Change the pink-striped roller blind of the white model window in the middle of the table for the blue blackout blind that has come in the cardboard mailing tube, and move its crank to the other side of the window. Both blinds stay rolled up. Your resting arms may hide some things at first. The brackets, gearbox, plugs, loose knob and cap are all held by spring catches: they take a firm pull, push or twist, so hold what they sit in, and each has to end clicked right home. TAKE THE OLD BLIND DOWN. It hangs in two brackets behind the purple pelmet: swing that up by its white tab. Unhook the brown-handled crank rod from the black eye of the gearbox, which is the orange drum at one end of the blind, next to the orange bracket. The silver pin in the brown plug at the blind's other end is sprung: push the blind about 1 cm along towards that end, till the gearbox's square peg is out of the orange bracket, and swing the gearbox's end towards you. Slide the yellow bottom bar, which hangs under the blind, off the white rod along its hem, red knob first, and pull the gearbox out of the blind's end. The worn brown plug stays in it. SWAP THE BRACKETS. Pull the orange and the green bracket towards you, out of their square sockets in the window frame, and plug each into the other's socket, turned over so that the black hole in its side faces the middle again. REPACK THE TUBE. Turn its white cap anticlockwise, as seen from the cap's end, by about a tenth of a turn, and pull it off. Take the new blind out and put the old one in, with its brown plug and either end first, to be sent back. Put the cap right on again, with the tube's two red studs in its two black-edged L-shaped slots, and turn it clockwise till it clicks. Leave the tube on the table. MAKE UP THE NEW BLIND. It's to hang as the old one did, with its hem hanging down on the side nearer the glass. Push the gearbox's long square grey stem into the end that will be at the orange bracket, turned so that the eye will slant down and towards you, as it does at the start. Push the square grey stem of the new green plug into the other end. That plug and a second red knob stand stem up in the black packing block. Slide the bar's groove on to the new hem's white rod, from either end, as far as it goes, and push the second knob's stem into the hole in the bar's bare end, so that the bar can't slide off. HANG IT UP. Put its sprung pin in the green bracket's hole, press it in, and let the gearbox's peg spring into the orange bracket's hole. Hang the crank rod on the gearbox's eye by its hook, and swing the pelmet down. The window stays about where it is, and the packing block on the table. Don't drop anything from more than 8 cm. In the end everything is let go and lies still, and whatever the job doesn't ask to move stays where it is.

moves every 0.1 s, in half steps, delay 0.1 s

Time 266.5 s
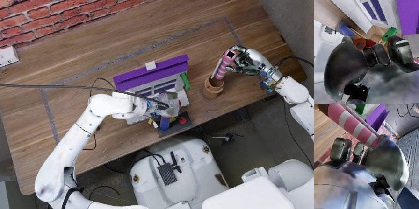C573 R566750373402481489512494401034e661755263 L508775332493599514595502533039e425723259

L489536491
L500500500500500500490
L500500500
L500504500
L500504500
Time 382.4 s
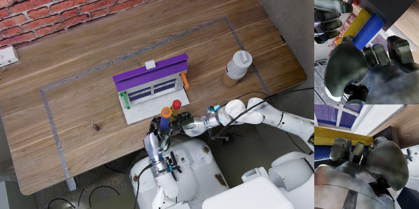C573 R530819335472587540583501556007e653754297 L509806329550504586414499550038e496777183

R492460496
R486470488
R478484476498500501497
R471492469496500501497
R471500469497500503497
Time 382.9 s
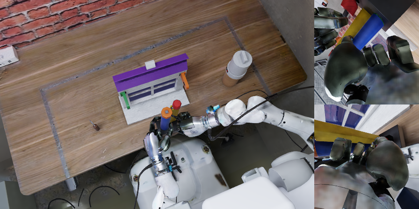C573 R527813332473587541583500555007e652754298 L509806329550504586414499550038e496777183

R474504472497500503497
R484510484
R491514492
R497508499500500500529
R499502496498500501529
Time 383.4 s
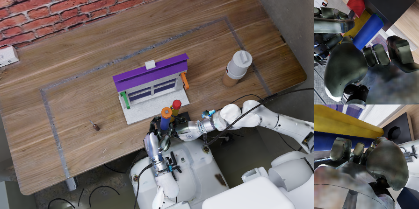C573 R523815328472587539583502555010e649758297 L509806329550504586414499550038e496777183

R499502498498500501517
hold
hold
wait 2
R507482489
R515468481
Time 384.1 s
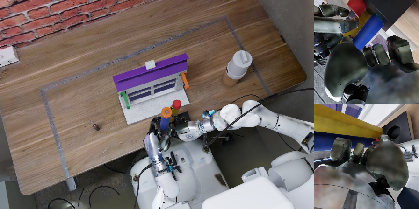C573 R523815328472588538584503555030e650758297 L509806329550504586414499550038e496777183

R521460479
R521460481e525466500
R532458475e536450495
R543456471
R547460468501500497500
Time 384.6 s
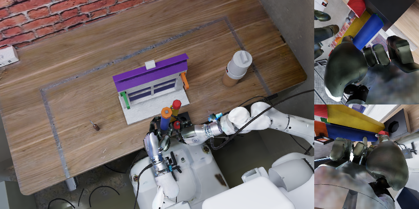C573 R530804320471588538584504555030e656748297 L509806329550504586414499550038e496777182

R541448470505498482500 L500482500
R536436474507498468500 L500466500
R523414493511490467491e452448627 L501442497
R517408501511484467491e430444644 L505432496
R515390508504480473489e431432631 L505420496504506499490
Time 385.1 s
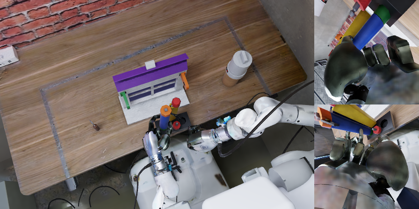C573 R538791313488592537581487557026e655737307 L508800329550505587413500550038e496776180

R519376507497480476493e436414615 L508414498503510497490
R510380518492490488493e456420579 L506444498502518499490
R502396525491498497495e477436545 L507476496504524499490
R498416526490502501500 L503498497503526501490
R499454517494502500500 L502496499503516501490
